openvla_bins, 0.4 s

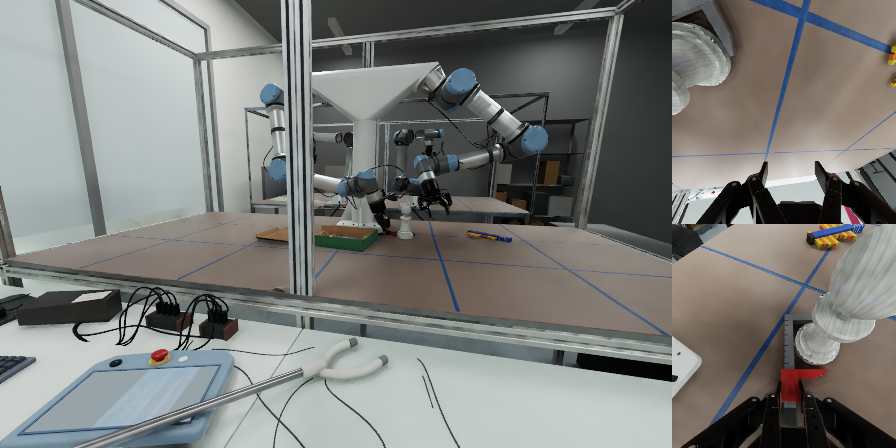R 251 37 1424, 36 89 28, 26 19 -95, 26. L 452 -39 1253, 11 86 -50, 99 -15 -4, 75. Camera 341, 0 -98 -20

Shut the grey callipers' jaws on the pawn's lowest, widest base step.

128 129 128 128 128 128 0 128 128 128 128 128 128 217
